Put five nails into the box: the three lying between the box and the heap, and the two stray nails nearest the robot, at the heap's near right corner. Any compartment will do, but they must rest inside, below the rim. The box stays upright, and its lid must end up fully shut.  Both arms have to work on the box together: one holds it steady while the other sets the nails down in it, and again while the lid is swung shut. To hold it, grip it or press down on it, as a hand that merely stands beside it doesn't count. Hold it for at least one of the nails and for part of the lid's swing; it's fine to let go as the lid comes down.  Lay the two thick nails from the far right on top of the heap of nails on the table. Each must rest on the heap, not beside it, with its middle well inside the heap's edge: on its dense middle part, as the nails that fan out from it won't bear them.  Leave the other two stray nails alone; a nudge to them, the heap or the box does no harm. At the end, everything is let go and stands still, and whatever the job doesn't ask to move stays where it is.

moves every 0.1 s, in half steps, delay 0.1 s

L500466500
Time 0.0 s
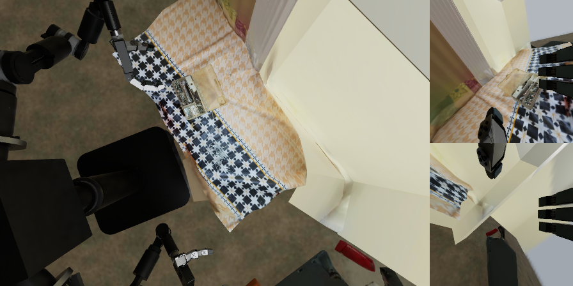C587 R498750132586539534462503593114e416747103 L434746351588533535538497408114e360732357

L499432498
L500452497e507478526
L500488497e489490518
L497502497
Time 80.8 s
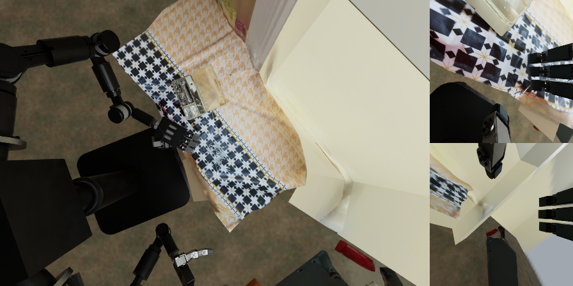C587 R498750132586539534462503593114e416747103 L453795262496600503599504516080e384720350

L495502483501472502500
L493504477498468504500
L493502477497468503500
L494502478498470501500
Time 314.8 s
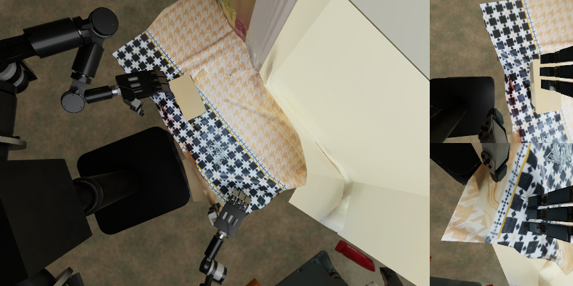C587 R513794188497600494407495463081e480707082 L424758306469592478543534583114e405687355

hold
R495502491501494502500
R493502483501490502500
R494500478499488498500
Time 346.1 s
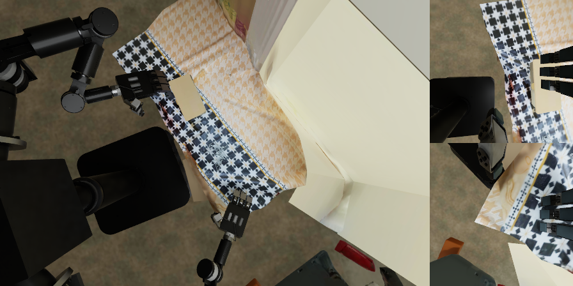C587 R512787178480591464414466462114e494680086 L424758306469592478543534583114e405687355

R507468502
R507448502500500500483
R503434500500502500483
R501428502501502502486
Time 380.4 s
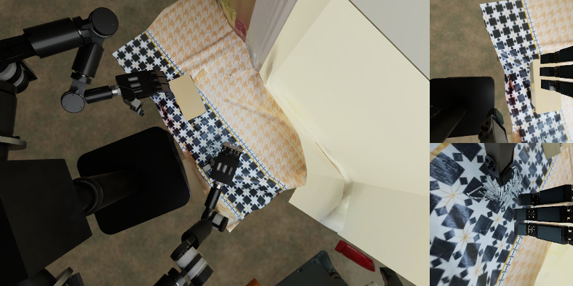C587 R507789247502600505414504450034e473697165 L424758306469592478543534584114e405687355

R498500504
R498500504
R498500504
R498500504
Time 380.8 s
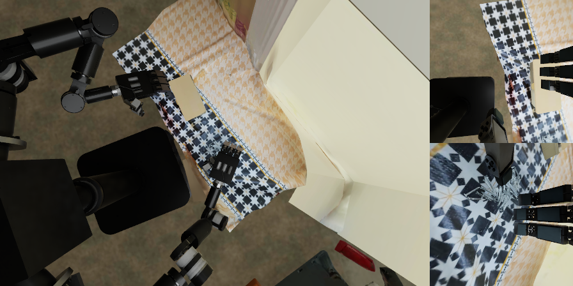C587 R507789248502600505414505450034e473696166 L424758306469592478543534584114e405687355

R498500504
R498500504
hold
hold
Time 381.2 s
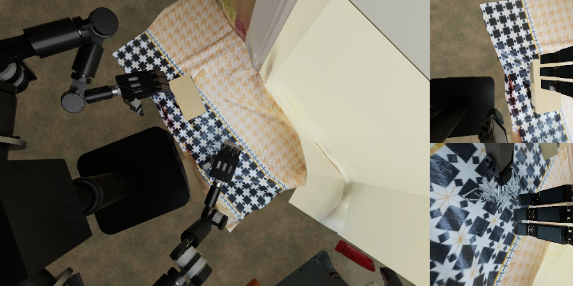C587 R507789248502600505414505450034e472697166 L424758306469592478543534584114e405687355

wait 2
R499508498
R499516496
R499518496498502501500
R500516497
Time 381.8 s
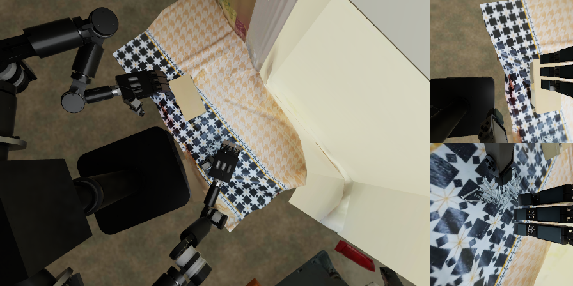C587 R506791249502600505414504450034e472699165 L424758306469592478543534584114e405687355

R499512498
R499512498
R502506499500500500527
R502500499500500500527
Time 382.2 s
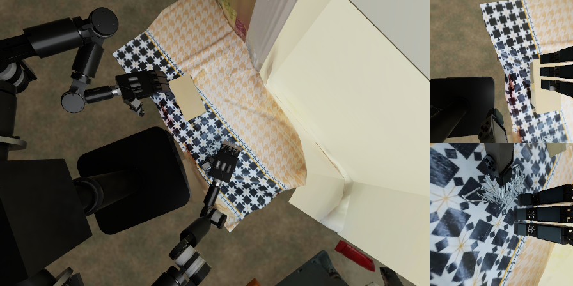C587 R506793248502600505413504450044e471701164 L424758306469592478543534584114e405687355

R500498500500500500506
hold
R500480500
R500458500
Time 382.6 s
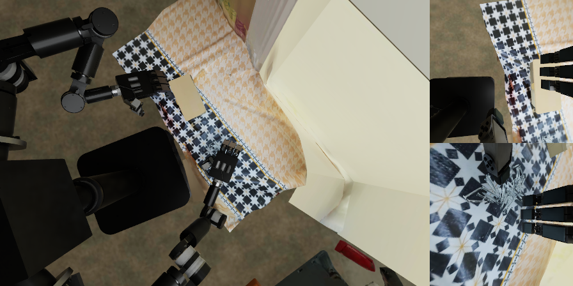C587 R506793248502600504413504450059e471700165 L424758306469592478543534584114e405687355

R501466502
R501482504
R500494500
hold
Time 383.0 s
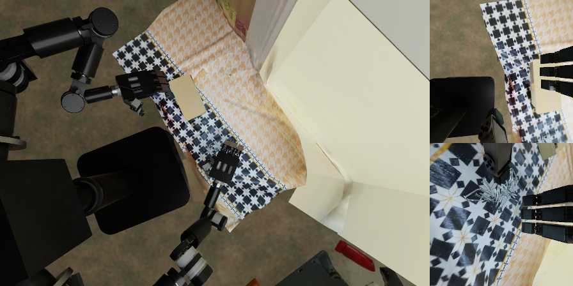C587 R507787248502600505413504451059e473694167 L424758306469592478543534584114e405687355

hold
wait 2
R496474490500500500519
R490446480500500500519
R490436477500500500523
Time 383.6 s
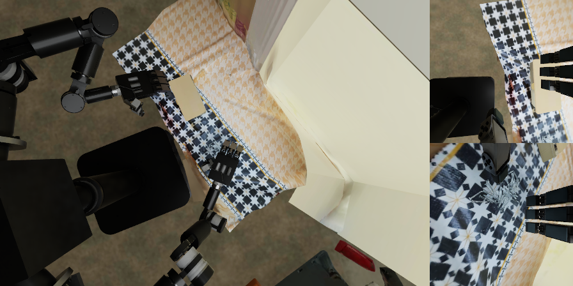C587 R505784246501600504413503451076e474689168 L424758306469592478543534584114e405687355

R491436478500500500517
R491436478502500499523
R490436477502500499518
R495462488500500500505
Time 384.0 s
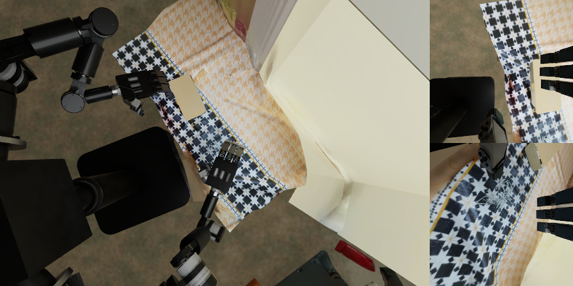C587 R503771241502600504413504451112e477675169 L424758306469592478543534584114e405687355

R500490500
R500500500
hold
hold
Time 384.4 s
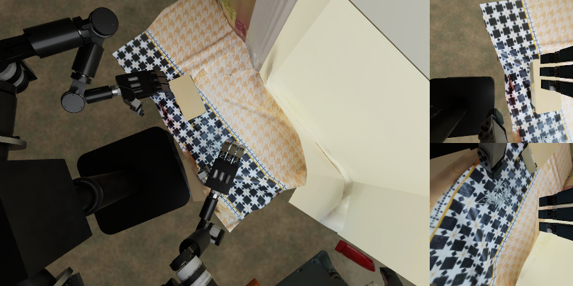C587 R503767240502600505413504451114e477671170 L424758306469592478543534584114e405687355

hold
hold
hold
hold
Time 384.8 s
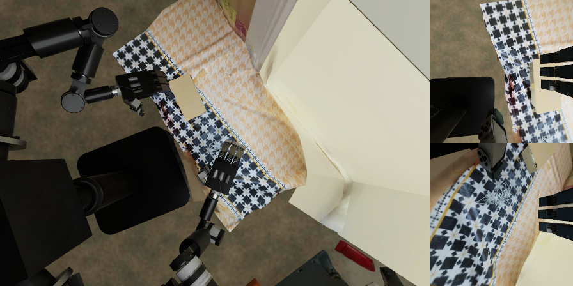C587 R503767240502600505413504451114e477671170 L424758306469592478543534584114e405687355

hold
hold
hold
hold
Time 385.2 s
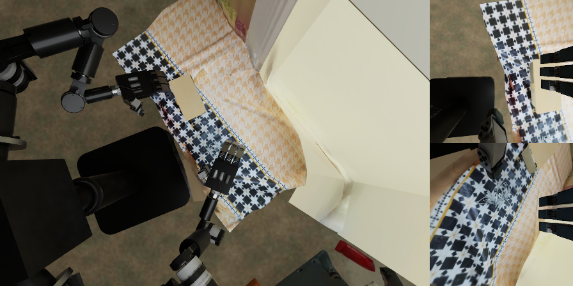C587 R503767240502600505413504451114e477671170 L424758306469592478543534584114e405687355

hold
hold
hold
hold
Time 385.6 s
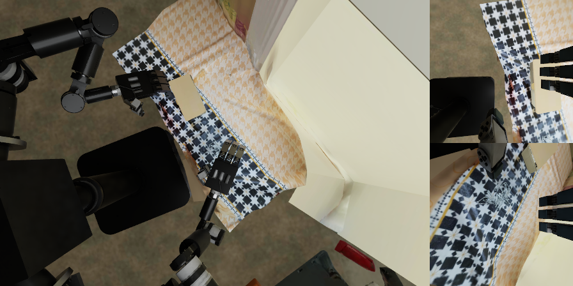C587 R503767240502600505413504451114e477671170 L424758306469592478543534584114e405687355

done
